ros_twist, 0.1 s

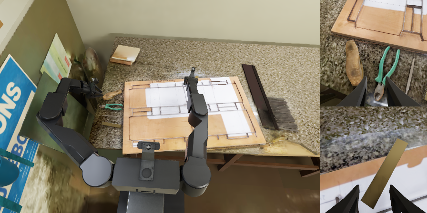R 779 -253 41, 68 -9 -73, -14 -99 -2, 44. L 538 368 138, 27 -66 -70, -93 -37 -1, 27. Camera -184 -46 1088, 56 1 -83, 5 -100 2

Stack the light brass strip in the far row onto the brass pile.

right_twist: {linear: {x: -0.001, y: 0.004, z: -0.022}, angular: {x: 0.00, y: 0.00, z: 0.00}}
right_gripper: {position: 0.044}
left_twist: {linear: {x: 0.000, y: 0.000, z: 0.000}, angular: {x: 0.00, y: 0.00, z: 0.00}}
left_gripper: {position: 0.028}
